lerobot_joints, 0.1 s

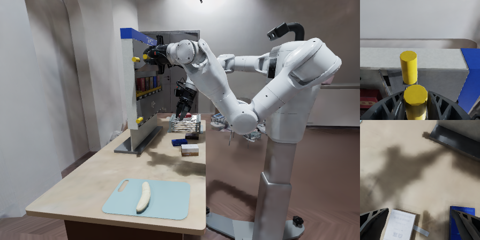R joints 3 -53 -11 -100 136 41 -47, 483 -38 198, 35 23 -91, 47 -88 -4, 66. L joints 49 -96 -98 -104 -112 25 62, 610 91 497, 87 -50 0, 0 0 100, 20. Camera 317 903 447, 17 -95 -27, -98 -17 0
{"right_j1.pos": 2.9, "right_j2.pos": -53.3, "right_j3.pos": -10.6, "right_j4.pos": -99.7, "right_j5.pos": 135.9, "right_j6.pos": 41.2, "right_j7.pos": -47.3, "right_grip.pos": 74, "left_j1.pos": 48.8, "left_j2.pos": -96.3, "left_j3.pos": -97.8, "left_j4.pos": -104.4, "left_j5.pos": -112.1, "left_j6.pos": 25.4, "left_j7.pos": 62.2, "left_grip.pos": 23}

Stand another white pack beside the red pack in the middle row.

{"right_j1.pos": 1.9, "right_j2.pos": -56.8, "right_j3.pos": -12.1, "right_j4.pos": -97.9, "right_j5.pos": 142.1, "right_j6.pos": 40.2, "right_j7.pos": -52.1, "right_grip.pos": 74, "left_j1.pos": 48.8, "left_j2.pos": -96.3, "left_j3.pos": -97.8, "left_j4.pos": -104.4, "left_j5.pos": -112.1, "left_j6.pos": 25.4, "left_j7.pos": 62.2, "left_grip.pos": 18}
